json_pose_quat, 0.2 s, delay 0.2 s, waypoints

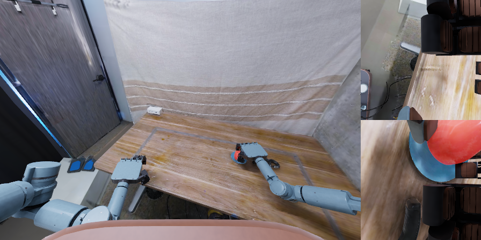R 559 -385 30, 0 0 -100, -91 40 0, 42, tips -67 -73 106, -86 -136 118, -56 -134 114, -14 -82 61, 5 -92 52. L 402 203 94, -1 -1 -100, 91 41 -1, 90, tips -76 64 114, -95 166 113, -71 179 110, -12 83 61, 8 92 53. Base. Camera 55 1 686, 81 0 -58, 0 -100 0
{"right": {"position": [0.559, -0.385, 0.030], "rotation": [0.002, 0.546, -0.838, 0.000], "gripper": 0.042, "thumb": [-0.067, -0.073, 0.106], "index": [-0.086, -0.136, 0.118], "middle": [-0.056, -0.134, 0.114], "ring": [-0.014, -0.082, 0.061], "little": [0.005, -0.092, 0.052]}, "left": {"position": [0.402, 0.203, 0.094], "rotation": [0.001, -0.543, -0.840, 0.007], "gripper": 0.090, "thumb": [-0.076, 0.064, 0.114], "index": [-0.095, 0.166, 0.113], "middle": [-0.071, 0.179, 0.110], "ring": [-0.012, 0.083, 0.061], "little": [0.008, 0.092, 0.053]}, "base": [0.000, 0.000, 0.000]}

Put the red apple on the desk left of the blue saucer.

{"right": {"position": [0.557, -0.384, 0.035], "rotation": [-0.001, 0.549, -0.836, -0.001], "gripper": 0.020, "ring": [-0.014, -0.082, 0.062], "little": [0.005, -0.092, 0.053]}, "left": {"rotation": [0.000, -0.544, -0.839, 0.006], "gripper": 0.092, "thumb": [-0.076, 0.065, 0.114], "index": [-0.094, 0.165, 0.114], "middle": [-0.070, 0.177, 0.111], "ring": [-0.012, 0.082, 0.061], "little": [0.008, 0.091, 0.053]}, "base": [0.000, 0.000, 0.001]}
